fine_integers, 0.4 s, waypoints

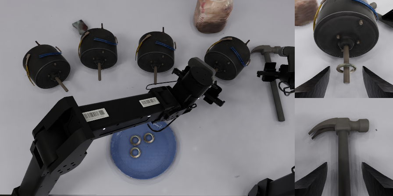R 418 -428 38, 73 -3 -68, -4 -100 -1, 50. L 359 -190 71, 64 -58 -51, -67 -74 0, 51. Camera -3 -8 701, 43 1 -90, 0 -100 -1
41774,-42806,3831,28723,-678,12428,5010,35901,-19013,7070,22954,-8792,13067,5056

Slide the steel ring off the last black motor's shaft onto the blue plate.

41216,-42693,5824,28710,-487,12483,5502,37152,-20221,5699,23083,-8881,12998,1623
